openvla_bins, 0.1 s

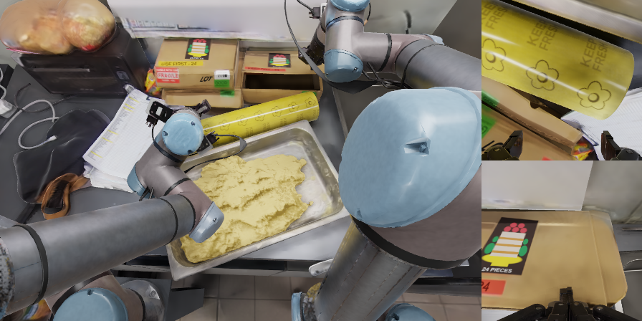R 233 -302 805, 4 10 99, 100 2 -4, 0. L -164 -137 774, -18 -30 94, -83 56 2, 86. Camera 769, -3 -44 -90

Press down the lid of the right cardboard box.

126 127 130 128 128 128 2 128 128 128 128 128 128 250
